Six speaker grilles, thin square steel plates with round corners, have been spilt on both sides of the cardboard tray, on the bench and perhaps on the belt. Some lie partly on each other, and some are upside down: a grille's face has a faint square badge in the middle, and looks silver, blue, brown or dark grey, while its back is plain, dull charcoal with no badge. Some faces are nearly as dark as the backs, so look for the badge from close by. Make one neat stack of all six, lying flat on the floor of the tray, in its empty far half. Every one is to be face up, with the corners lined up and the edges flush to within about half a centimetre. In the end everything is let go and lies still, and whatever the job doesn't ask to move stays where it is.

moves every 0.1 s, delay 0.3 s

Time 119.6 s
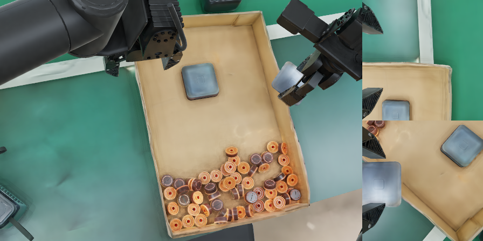C574 R590693321495600501565503576074e648602284 L510685320500600501598500520088e449601267

R447509504499524497490e458512509 L466496493
R461520502500519499490 L483498496
R467527500499517499490 L495500498
R476527498499513499490 L503500498
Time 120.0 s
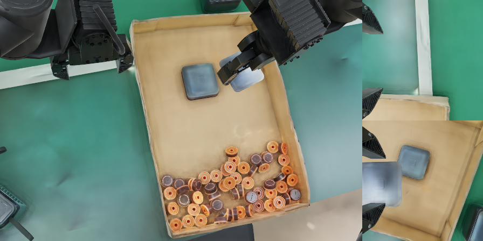C574 R566691325499600501589500545074e631602291 L493683317499600501598500520088e441597259

R484524498500510500490 L503500498
R494514499500505500490 L503500498
R498505498 L504500498
L503501498
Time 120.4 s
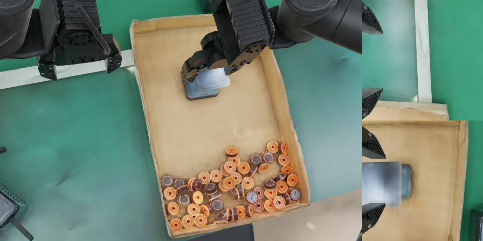C574 R553700326500600501597500523074e621609291 L490683317499600501598501521088e439596257

hold
hold
hold
hold
